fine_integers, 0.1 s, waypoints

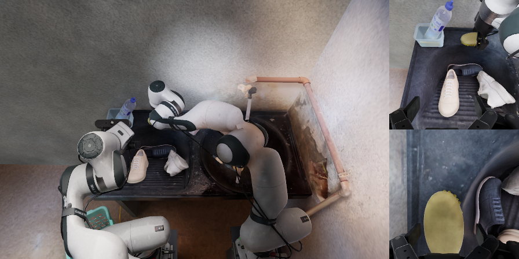R 638 208 35, 18 10 -98, -98 -5 -19, 89. L 349 316 265, 50 3 -87, 0 -100 -3, 89. Camera -132 36 1102, 55 -2 -84, -5 -100 -1
63821,20832,3495,-21400,20178,-981,8920,34899,31583,26511,-30064,89,-8006,8868

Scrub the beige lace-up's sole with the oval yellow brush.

64550,21524,2345,-21360,19910,-1025,8920,34899,31582,26513,-30064,88,-8007,8869
